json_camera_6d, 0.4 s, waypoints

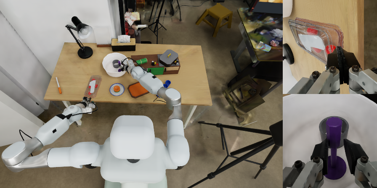R -185 -259 1475, -54 -35 76, 79 -53 32, 25. L -406 34 1336, 6 -31 95, -7 95 31, 0. Camera 1243, 2 -50 -87
{"right": {"position": [-0.185, -0.259, 1.475], "rotation": [-0.291, -0.774, -0.562, 0.787, -0.528, 0.319], "gripper": 0.025}, "left": {"position": [-0.406, 0.034, 1.336], "rotation": [0.996, 0.087, -0.035, -0.072, 0.947, 0.314], "gripper": 0.000}}

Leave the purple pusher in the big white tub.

{"right": {"position": [-0.168, -0.251, 1.446], "rotation": [-0.294, -0.773, -0.562, 0.789, -0.528, 0.314], "gripper": 0.026}, "left": {"position": [-0.411, 0.026, 1.359], "rotation": [0.996, 0.089, -0.033, -0.074, 0.947, 0.312], "gripper": 0.000}}
